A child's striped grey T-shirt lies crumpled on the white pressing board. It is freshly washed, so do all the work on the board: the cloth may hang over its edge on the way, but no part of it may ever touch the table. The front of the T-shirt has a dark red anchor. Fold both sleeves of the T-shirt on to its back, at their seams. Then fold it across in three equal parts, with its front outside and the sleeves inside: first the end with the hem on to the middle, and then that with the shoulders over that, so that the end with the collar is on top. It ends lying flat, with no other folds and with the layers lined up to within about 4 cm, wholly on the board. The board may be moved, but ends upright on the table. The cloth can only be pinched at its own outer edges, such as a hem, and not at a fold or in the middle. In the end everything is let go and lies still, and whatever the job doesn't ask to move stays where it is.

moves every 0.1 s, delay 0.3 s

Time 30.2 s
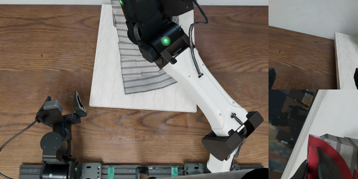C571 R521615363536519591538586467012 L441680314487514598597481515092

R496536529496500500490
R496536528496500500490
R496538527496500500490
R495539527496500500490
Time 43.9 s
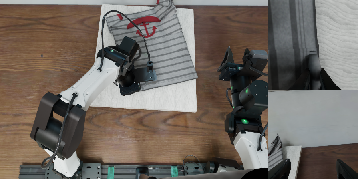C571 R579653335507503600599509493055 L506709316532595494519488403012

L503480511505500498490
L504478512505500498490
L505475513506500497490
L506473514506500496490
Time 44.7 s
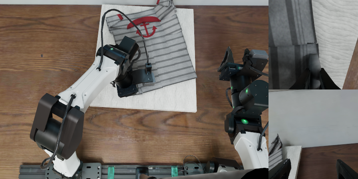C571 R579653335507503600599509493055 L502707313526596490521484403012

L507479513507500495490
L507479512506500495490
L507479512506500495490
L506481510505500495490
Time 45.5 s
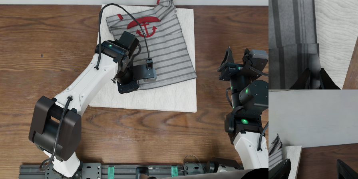C571 R579653335507503600599509493055 L504702316528596494521488403012

hold
hold
L501489500508501502490
L501479499516501505490
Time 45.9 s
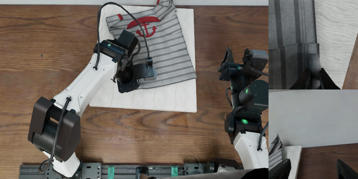C571 R579653335507503600599509493055 L504701317530595495521488403012

L499469497523501508490
L498470494524501510490
L492475492521500512490
L488477493520499513490
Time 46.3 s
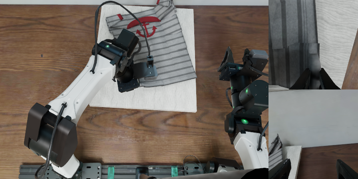C571 R579653335507503600599509493055 L505694318531595504519498402012

L487486495515498512490
L486483495515498512490
L486481494515498512490
L487478494515498511490
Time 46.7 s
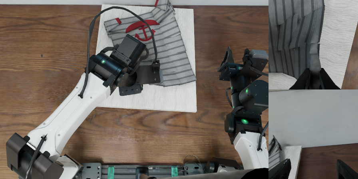C571 R579653335507503600599509493055 L506680317528592528515525404012

L488470495517499510490
L488465496518499510490
L490463498519499509490
R495495497501498496500 L489461498520500508490
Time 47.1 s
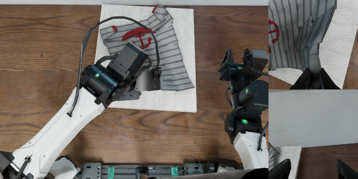C571 R579653335507503600599509493055 L503671315522588541512539409012

R490490494502495491500 L488460497520500509490
R487486492503493489500 L488462497519500509490
R483485491504491487500 L488460497520500509490
R481486491504490486500 L488460497520500509490
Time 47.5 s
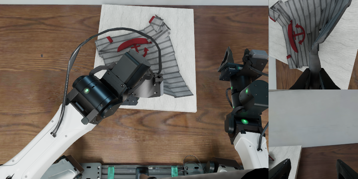C571 R579653335507503600599508493055 L501659313520581555508555417012

R480487490503490486500 L488458496520500509490
R480488488503490486500 L487456496520499509490
R481487486503490486500 L487456495519499509490
R481486485504490486500 L487456495519499508490
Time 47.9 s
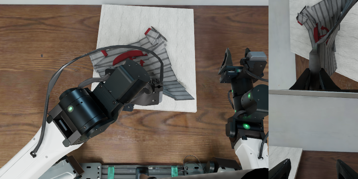C571 R576649332501499600600497499055 L498645310519571568502569428012

R484489489503491490500 L489468498515498507490
R484490485503491490500 L490467498516498507490
R483491480502491490500 L491465496516499508490
R483486475504491488500 L492458494518499508490
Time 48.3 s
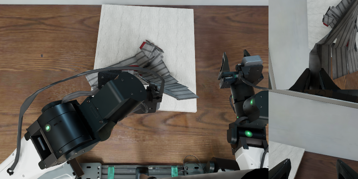C571 R572645327493497600598484506055 L496630307519559578497580440012

R487488482504493491500 L492467498515498507490
R488489479504493491500 L493467499516497507490
R488489474503493490500 L495465497516498508490
R487487468503492489500 L496458494518499507490
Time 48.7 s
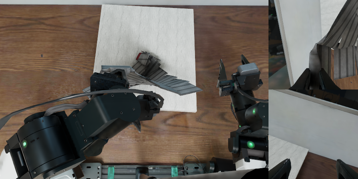C571 R567643320485496599596474513055 L494618304521548585492588453012

R488484476505493491500 L497469499514497507490
R487478474507493491500 L499471501515496508490
R487480471505492490500 L501468500516497508490
R486474465507492489500 L502463499517497508490
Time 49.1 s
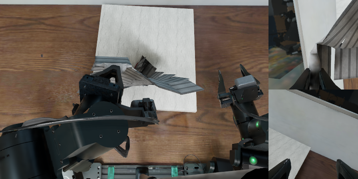C571 R565642312480497598592467518055 L492605301524535591490594466012

R486471471509492491500 L500469500514496507490
R486474474508492492500 L501474501513496507490
R488480477506493493500 L504478502511496507490
R488480477506494493500 L504481501510496507490
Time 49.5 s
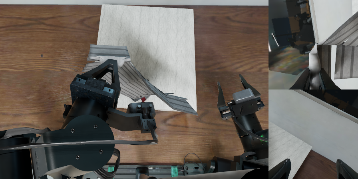C571 R563641303475498597589459522055 L492593300526522594488597480012

R487479479506493493500 L503483501509496506490
R489480482505494494500 L504487502507496506490
R490482484505495495500 L504490502506496506490
R489484485504495495500 L505491502505496505490
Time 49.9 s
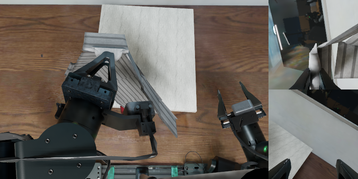C571 R561639297471497596585454524055 L492584299526513596487599491012

R489484486504495495500 L506493501505497505490
R491484487505495496500 L506493501505497504490
R491484486505496496500 L506494501505497504490
R491486488504496496500 L505499501503497504490
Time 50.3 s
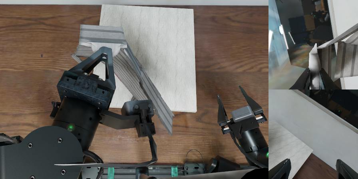C571 R559637294469497595583451526055 L491579299526508596485599496012

R490487490503495497500 L505503502502496505490
R492488493503496497500 L506505502501496504490
R493488494503497498500 L507506502500496504490
R493488494503498498500 L507506502500497503490
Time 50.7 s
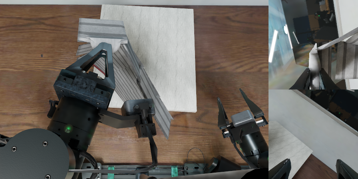C571 R559636291468497595582449526055 L491575299527504596485599500012

R494488494503498498500 L507506502500497503490
R496491496502499499500 L507506502500497503490
R498495498 L507505502500498502490
R499498499 L506504502
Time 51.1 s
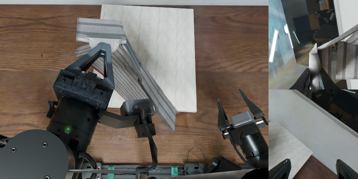C571 R558635291466496594581448527055 L491575299526503597484599501012

L503502501
hold
hold
hold
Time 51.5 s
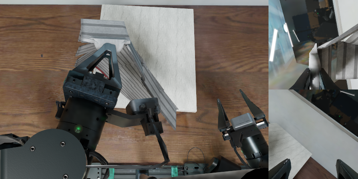C571 R558634290466495594580446526055 L492577299523504597482598501012

hold
hold
hold
hold
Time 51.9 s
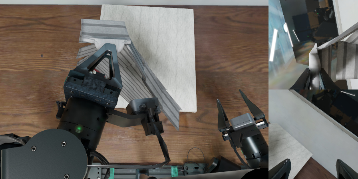C571 R557634290465495594580446527055 L492577299523504597482598501012

hold
hold
hold
hold
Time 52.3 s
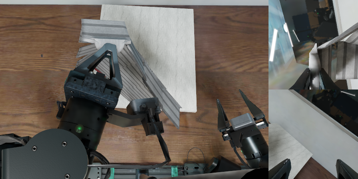C571 R557634290465495594580446527055 L492577299523504597482598501012

hold
hold
hold
hold
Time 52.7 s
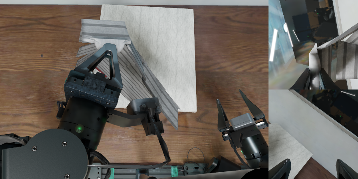C571 R557634290465495594580446527055 L492577299523504597482598501012

hold
hold
hold
hold
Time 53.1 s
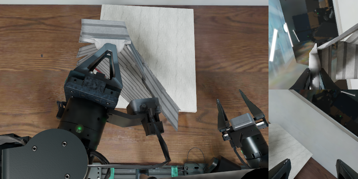C571 R557634290465495594580446527055 L492577299523504597482598501012

hold
hold
hold
hold
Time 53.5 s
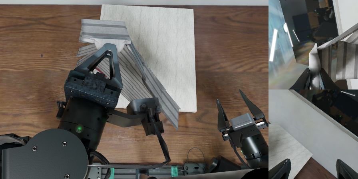C571 R557634290465495594580447527055 L492577299523504597482598501012

hold
hold
hold
hold
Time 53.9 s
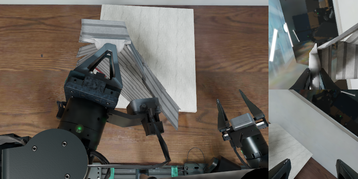C571 R557634290465495594580447527055 L492577299523504597482598501012

hold
hold
hold
hold
hold
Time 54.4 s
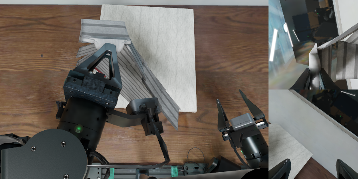C571 R557634290465495594580447527055 L492577299523504597482598501012

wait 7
L504508512
L508515525499499500490
L511520529498501503490
L517522530497503503490
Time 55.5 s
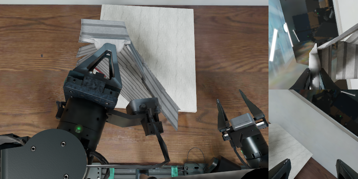C571 R557634290465495594580447527055 L492577299523504597482598501012

L519523531497505502490
L517521529497505501490
L518522529497505502490
L519522531498505501490
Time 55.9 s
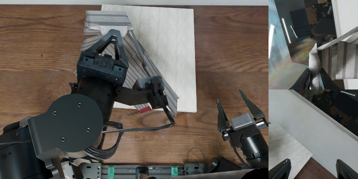C571 R557634290465495594580447527055 L494583310518505598483599499012

L519524531497504502490
L517520521497504503490
L513512511498504502490
L508505505499503501490
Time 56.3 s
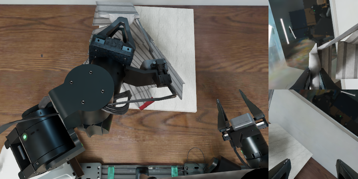C571 R557634290465495594580447527055 L497588320519506598485599497012

L504503503
R487500497 L503503503
R485500496 L503503503
R491497498502507498500 L502503503
